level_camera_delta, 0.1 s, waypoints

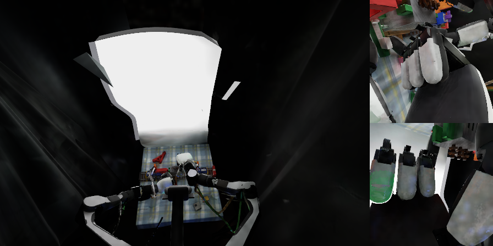R -75 1102 539, -77 64 -4, 5 -1 -100, 53, tips 52 117 67, 60 40 73, 27 85 -6, 44 78 -15, 57 75 -29. L -145 1147 496, 16 92 36, 98 -18 4, 18, tips 38 -94 71, 42 -54 76, 19 -77 4, 34 -75 -9, 48 -74 -22. Camera 1183, -2 77 64, 100 3 0

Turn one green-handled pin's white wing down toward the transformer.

R500500500500500499507t500499500i500500500m500500500 L500498498499501500506t500501500i500499500
